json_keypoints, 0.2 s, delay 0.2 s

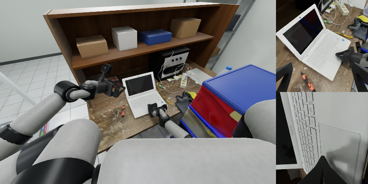R 534 -34 39, 78 26 -57, -55 -16 -82, 0. L 467 171 334, 65 -57 -50, -61 -78 10, 88. Base. Camera 62 60 699, 70 0 -72, 0 -100 0
{"right": {"points": [440.1, -64.4, 107.6, 539.2, -32.0, 47.4, 528.2, -35.2, 31.0]}, "left": {"points": [388.8, 239.2, 394.5, 433.6, 128.2, 339.7, 499.9, 213.1, 328.8]}, "base": [0.0, 0.0, 0.000]}

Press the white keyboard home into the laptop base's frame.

{"right": {"points": [441.6, -67.6, 101.8, 541.2, -36.5, 41.7, 530.2, -39.5, 25.3]}, "left": {"points": [388.9, 239.2, 394.5, 433.4, 127.8, 339.6, 500.5, 213.8, 328.8]}}
